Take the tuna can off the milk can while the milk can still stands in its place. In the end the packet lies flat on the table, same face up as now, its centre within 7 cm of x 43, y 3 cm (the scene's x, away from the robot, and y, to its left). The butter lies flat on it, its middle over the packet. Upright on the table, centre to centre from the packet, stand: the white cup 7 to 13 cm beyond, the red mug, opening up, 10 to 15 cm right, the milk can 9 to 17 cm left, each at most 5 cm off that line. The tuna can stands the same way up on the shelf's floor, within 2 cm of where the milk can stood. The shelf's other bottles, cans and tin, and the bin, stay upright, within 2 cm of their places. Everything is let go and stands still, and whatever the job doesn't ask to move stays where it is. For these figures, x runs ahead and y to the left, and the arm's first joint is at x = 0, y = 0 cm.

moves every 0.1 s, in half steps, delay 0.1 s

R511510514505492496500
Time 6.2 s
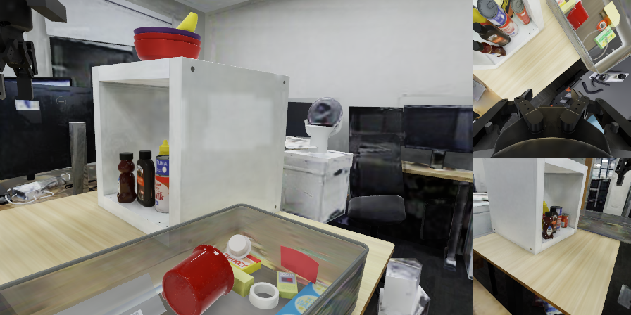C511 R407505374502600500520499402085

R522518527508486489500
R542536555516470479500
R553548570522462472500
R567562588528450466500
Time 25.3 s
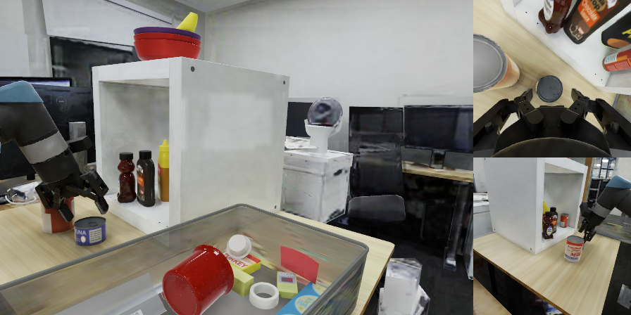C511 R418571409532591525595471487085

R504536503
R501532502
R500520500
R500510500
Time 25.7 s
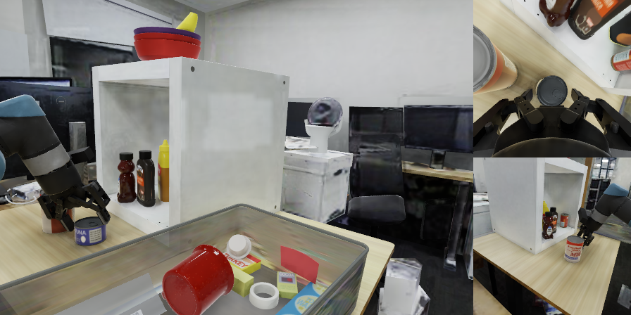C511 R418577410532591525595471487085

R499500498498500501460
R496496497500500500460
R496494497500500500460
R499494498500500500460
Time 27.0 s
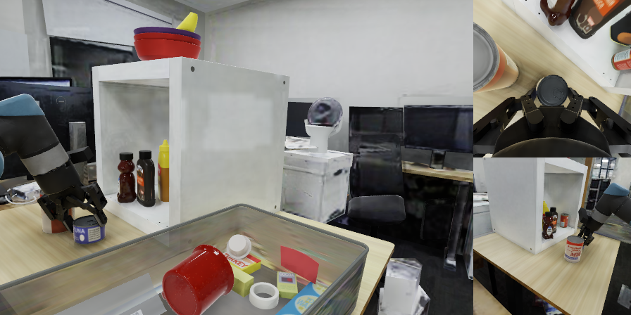C511 R417575409531592525595471487069

R521412497
R569428505500498500490
R607458515500496500490
R632488530500492500490
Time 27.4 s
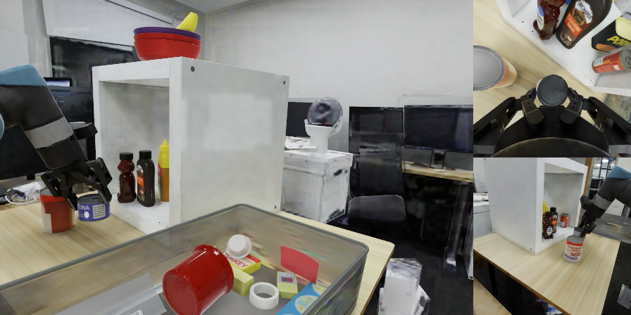C511 R424562410531592525595471488069

R625494538500488500490
R604502554500480500490
R587504565500476500490
R562508570501474502490
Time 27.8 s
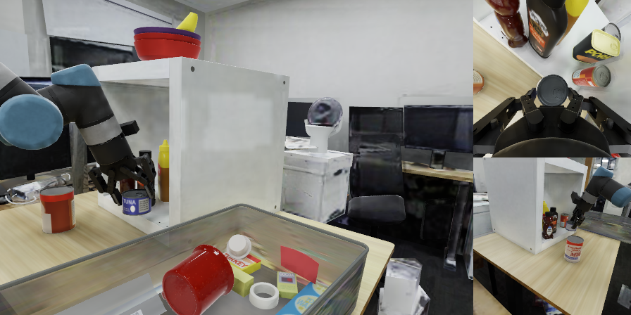C511 R445560417530591528595470496069

R552510566501476502490
R537510558499480503490
R530510554498482501490
R521512548498486501490
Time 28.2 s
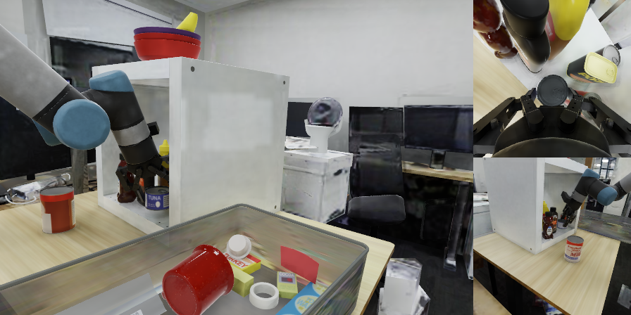C511 R454561429525592532595471510069

R520514546500486500490
R513518532500492500490
R509522522
R503518510
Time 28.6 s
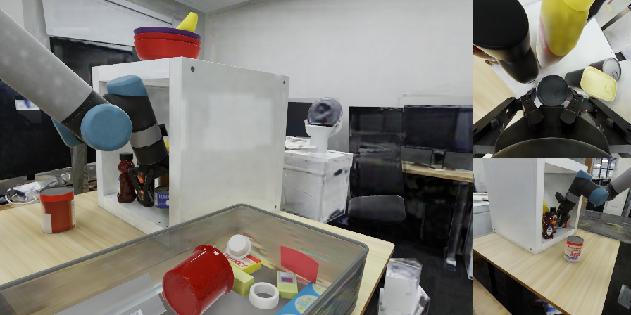C511 R457563436523592533594471516069

R501508506
hold
hold
R500500500500500500514
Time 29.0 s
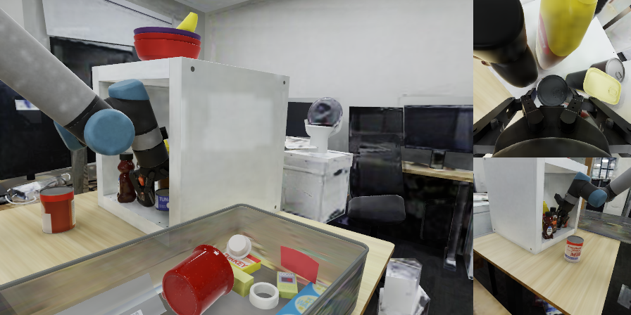C511 R457565437523592533594471516069

R500500500500500500509
R500500500500500500509
hold
hold
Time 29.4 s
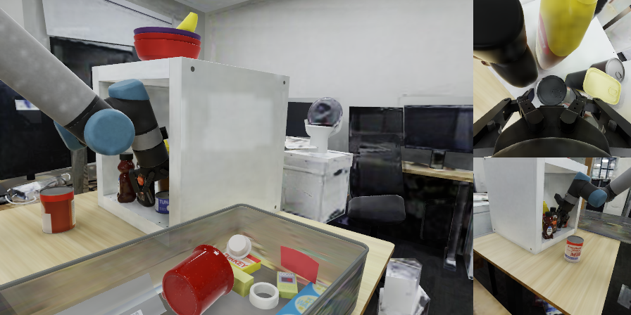C511 R457565437523592533594471516078

hold
R495488485
R489474468
R465460437500506500500
R445456418500512500500
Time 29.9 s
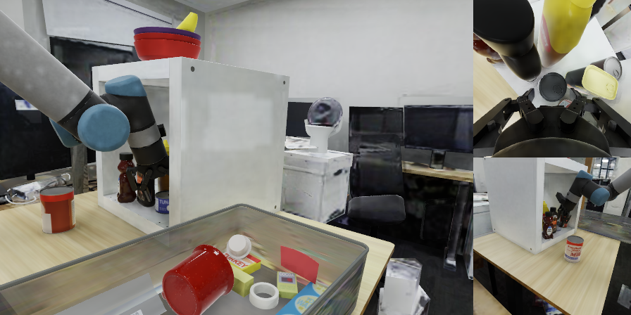C511 R456562434523592533594471516078

R427452395501516502500
R426448387502518504500
R469452375511512513500
R515456373517506521500
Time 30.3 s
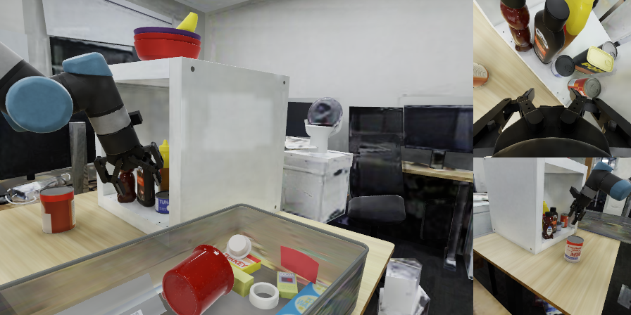C511 R444553416524592532596472508078

R570468378525496528480
R586472388525492530480
R606478398527490529483
R612476404526490527500
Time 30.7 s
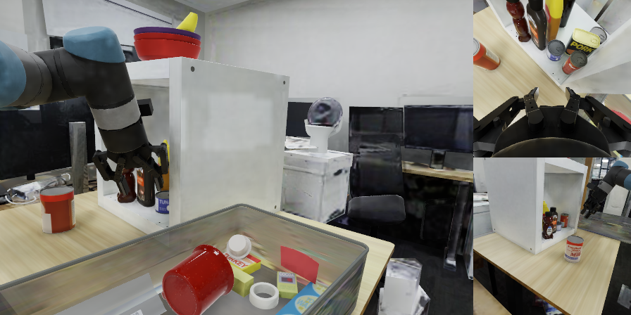C511 R455547395508589545599487507059

R622480417524490522500
R629482427524490517500
R638486445520490510500
R642490454519490507500
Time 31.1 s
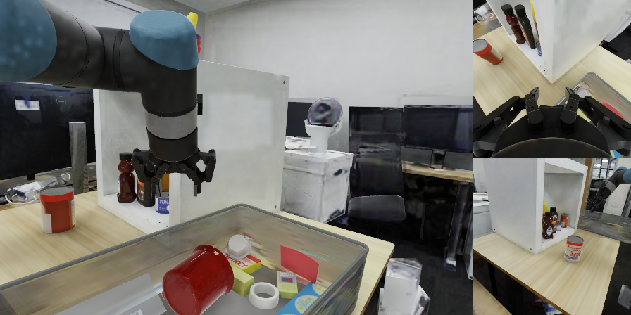C511 R477543381494581558599499512058

R633516476515492504500
R621542493513494505500
R585574519508496503500
R557586530
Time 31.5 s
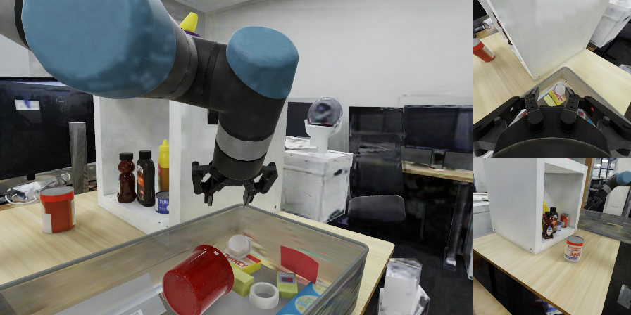C511 R500546378489575565599500517058

R525578533
R517560527
R507530514
R502514508
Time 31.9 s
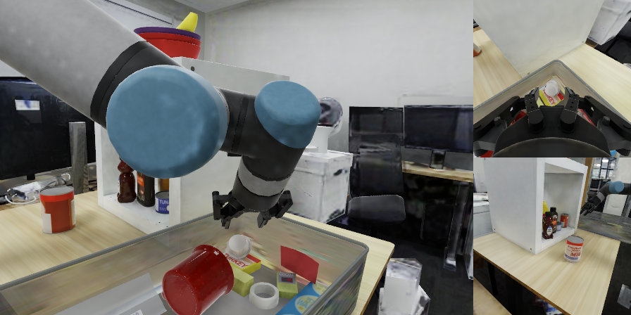C511 R505559383488575565598500518058

R498502501
hold
R495516509503488501500
R492530520503476501500
R491540527502474499500
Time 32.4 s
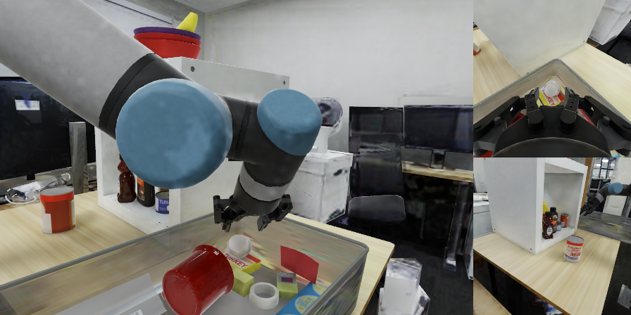C511 R505561384485574565598500521058

R491540527500482500500
R493536521500492500500
R494532520
R496520511
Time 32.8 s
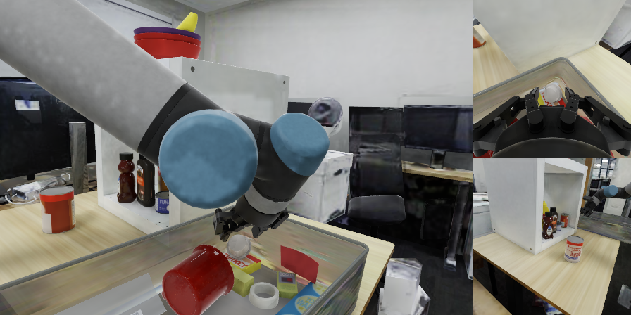C511 R504567388479574564595500532058

R498510505
R497504499500500500460
R497502499500500500460
R499502498500500500460
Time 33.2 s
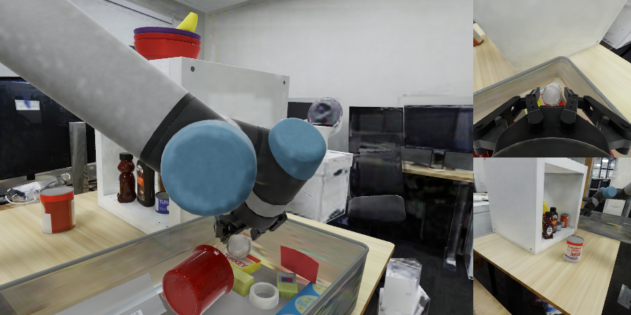C511 R504569389479574564595500532049

R499502498501500502460
R499502498500500500460
R500502500500500500460
hold
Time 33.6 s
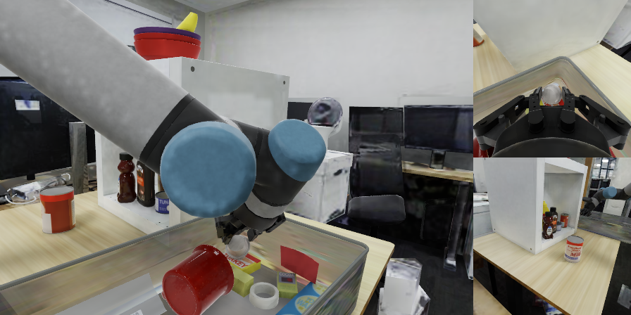C511 R503569389479574564595500532044

hold
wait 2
R502482490
R505464482
R499430465
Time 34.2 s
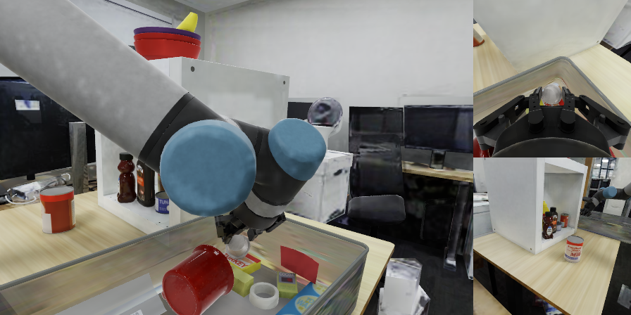C511 R503567389479574564595500532044

R492408455
R469386449499508498490
R451380448499514498490
R408406471499530498490
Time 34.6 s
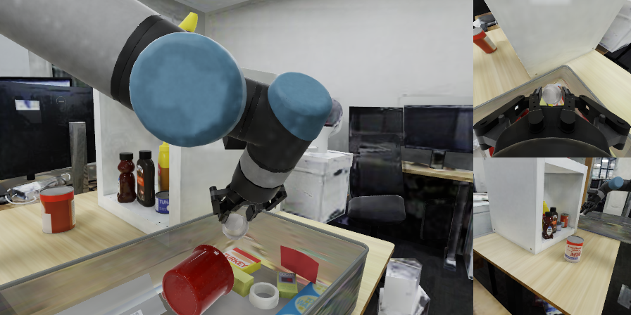C511 R500552381480574564595501530044

R383434492500542500490
R360472523500552500490
R363484535500550500490
R367504555501544497490
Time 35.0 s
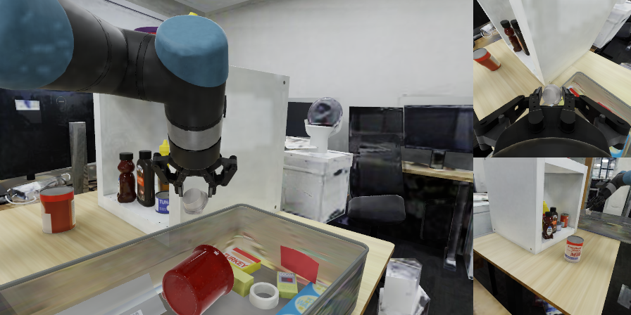C511 R479542381496575567600501505044

R373512568501540497490
R382524583501532497490
R389530591500528500490
R393536596500522500490
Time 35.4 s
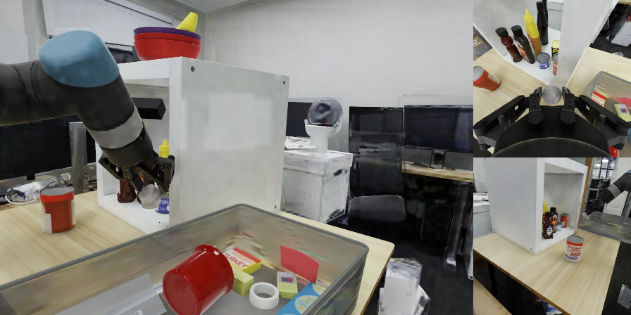C511 R457545393513574566598500481044

R392540598500522500490
R401548594500520500490
R409556592500518500490
R435570578501512502490
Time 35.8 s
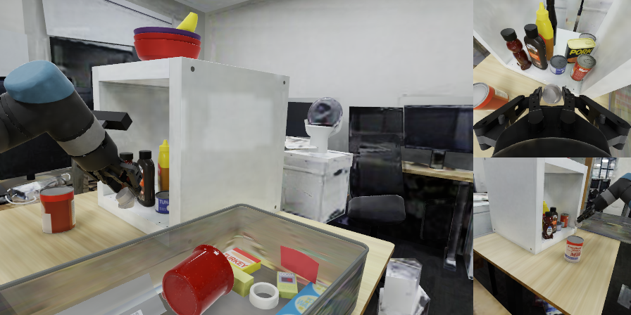C511 R439553410522575563595500468044

R452582567501506502490
R478580546
R483570535
R494552516
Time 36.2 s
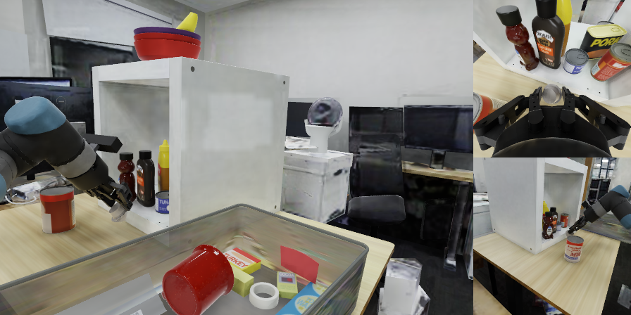C511 R431567421524575562593501464044

R495540509
R501520502
R498508501
hold
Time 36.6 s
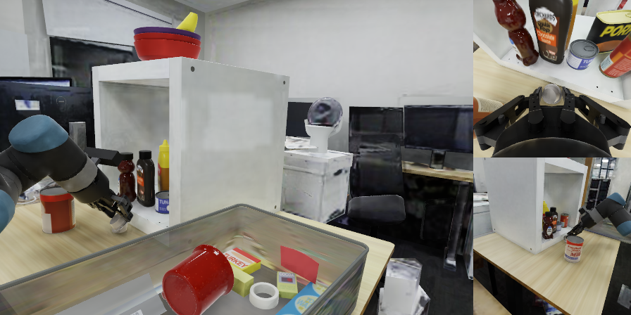C511 R431573423524575562593501464044

hold
R500498500499500498516
R500498500499500498516
R500498500500500500516
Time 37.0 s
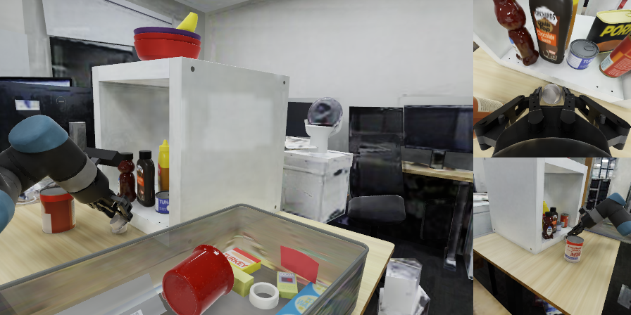C511 R431573423524575562593500464047

R500498500502500499510
hold
hold
hold
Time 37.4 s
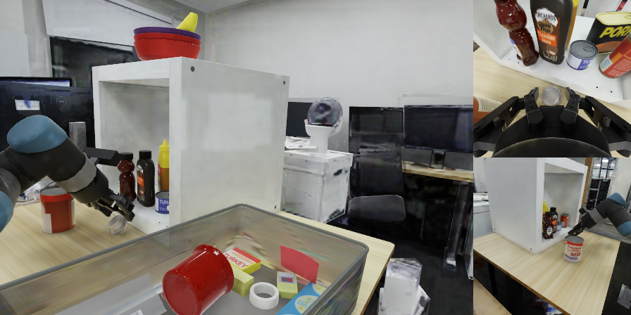C511 R431573423524574562593500464060

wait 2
R497478490
R493456481
R503422452
R514408431
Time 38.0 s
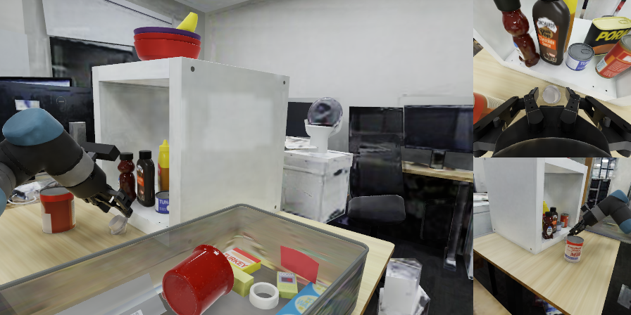C511 R430568421524574562593500464060

R544406408495504509500
R563420401490506516500
R596444399481512529480
R611462402475516536480
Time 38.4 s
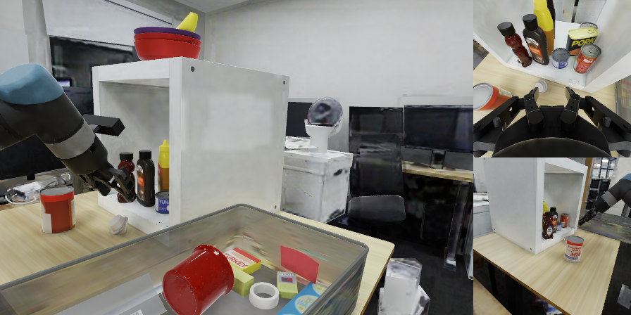C511 R438553405520579558592505461058

R625476409472520544483
R627482413473518546500
R633482425477514549500
R638482436481510549500
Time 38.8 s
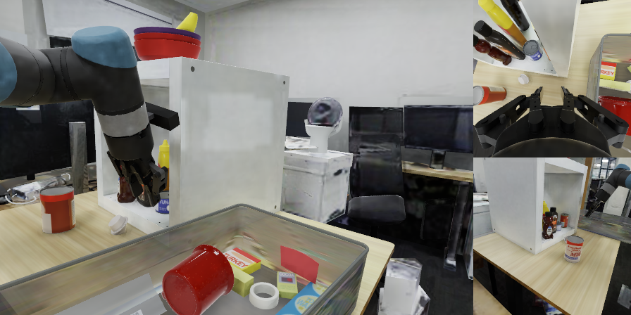C511 R459549389503590543583522449040

R645480455489506552500
R646480467495504554500
R643494484500500551500
R640510495503498547500
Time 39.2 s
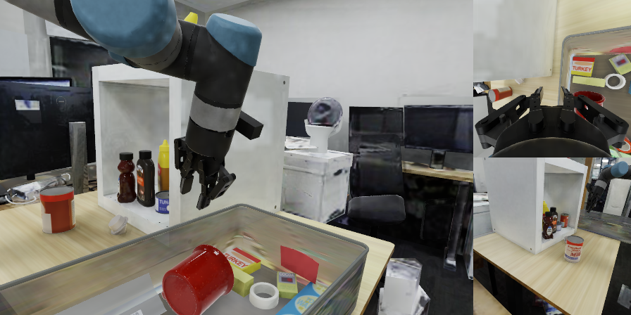C511 R484545381474589537571544444040

R607550511502498532500
R578578520501500521500
R537582522501500506500
R525564519
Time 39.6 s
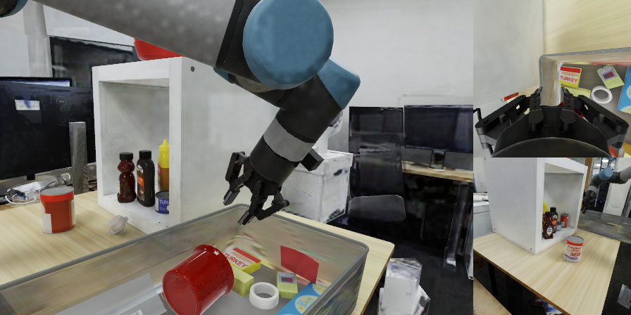C511 R502553383457582538561557445040

R508532512
R503516505
hold
hold
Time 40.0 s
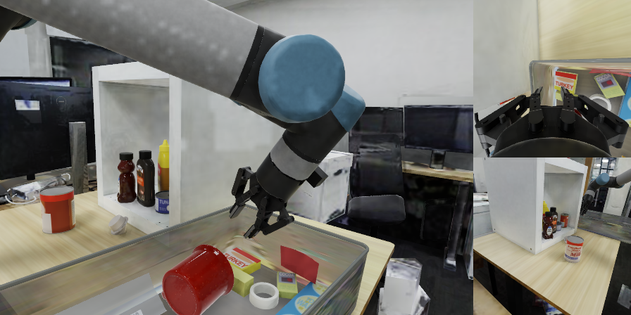C511 R504559384457582538561557446040

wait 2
R496518506
R492532511
R486550513
R486558513
R491554509
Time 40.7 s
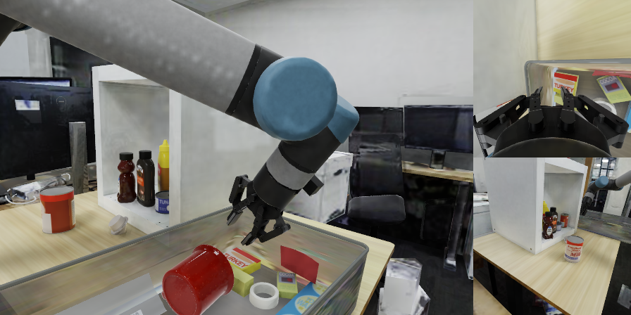C511 R503565386457582538562557446040

R495544504
R498534501
R498532501
R498524501
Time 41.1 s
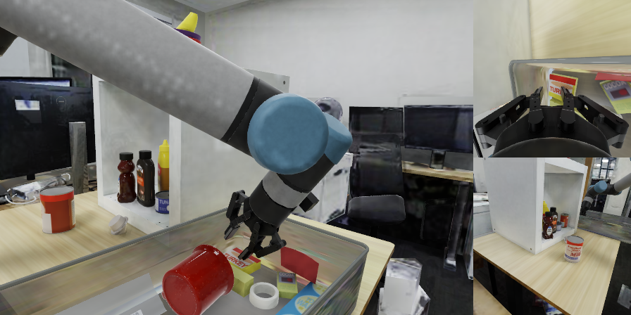C511 R502572386457582538562557446040

R498516501
R506510495
R514506487
R523504478
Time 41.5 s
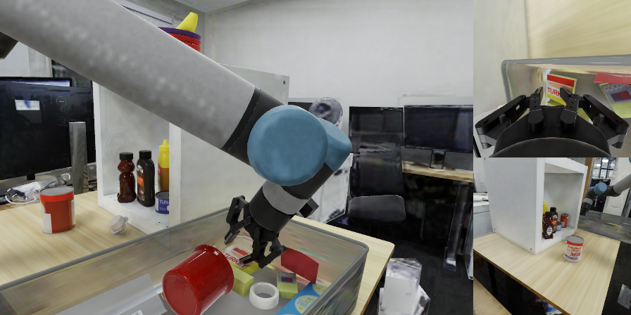C511 R503574386457582538562557446040

R525502474
R527502474
R525502474
R516500483
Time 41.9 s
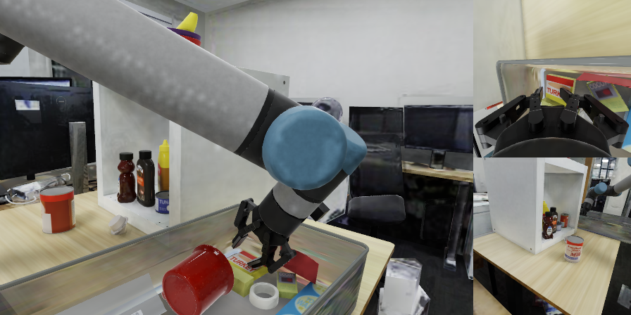C511 R507574383457582538561557446040

R509498491
R503484496
R505472496
R505460496496502495500
